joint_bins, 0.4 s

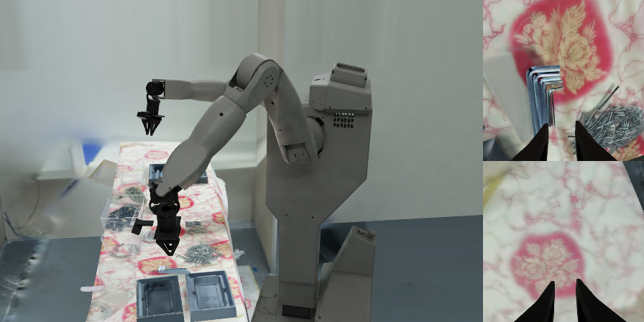R joints -96 -43 90 68 -13 -33 83, 752 -253 127, 12 19 -97, 98 -15 9, 18. L joints -13 143 -48 -98 116 37 44, 328 676 66, 3 -21 -98, 16 -96 21, 23. Torso joints -518. Base. Head 22 56. Camera -176 2013 866, 20 -92 -34, -98 -21 0

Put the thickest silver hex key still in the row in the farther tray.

128 128 128 128 128 128 128 51 122 121 127 137 124 123 131 69 128 128 128 128 128 128
